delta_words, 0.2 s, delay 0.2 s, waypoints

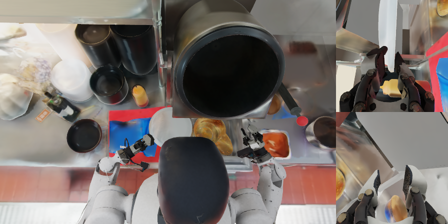R 394 1026 274, -47 -13 87, 59 -79 19, 41. L -77 1073 229, 85 -6 52, 6 100 2, 12. Camera 1256, 0 94 33, 100 -1 0

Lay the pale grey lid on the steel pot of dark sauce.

R left 33 down 9 near 13 tipaway 4 ccw 6 tipright 7 close 1 L right 51 up 7 away 16 tipaway 1 cw 6 close 12
